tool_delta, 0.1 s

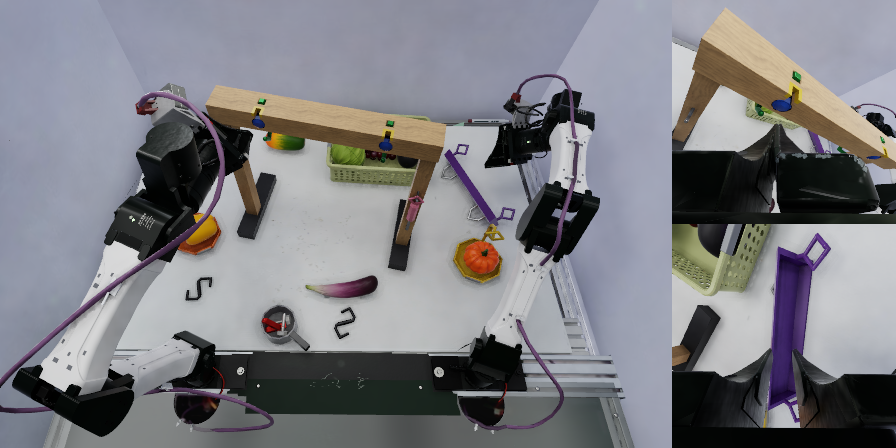R 415 818 674, -52 73 45, 85 35 40, 22. L -154 531 495, 20 14 97, 77 -63 -7, 0. Camera 944, 1 86 51, 100 -1 0

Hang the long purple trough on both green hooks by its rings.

R471494516505491510499 L500500500500500500500
